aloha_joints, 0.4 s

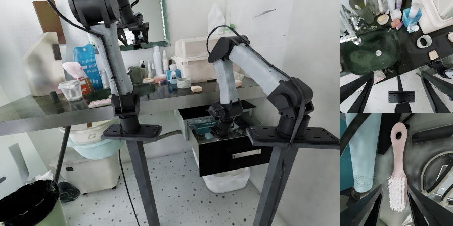R joints 35 149 40 41 10 77, 273 -96 43, 40 6 -91, -63 -71 -33, 48. L joints 12 77 98 -84 6 10, 275 289 566, 46 -1 -89, 0 -100 1, 98. Camera -412 -2 539, 88 22 -42, 20 -98 -10
[0.208, 1.350, 1.715, -1.472, 0.102, 0.181, 1.00, 0.609, 2.605, 0.696, 0.718, 0.180, 1.342, 0.49]

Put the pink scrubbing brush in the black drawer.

[0.208, 1.350, 1.715, -1.472, 0.102, 0.181, 1.00, 0.607, 2.577, 0.686, 0.705, 0.182, 1.337, 0.49]
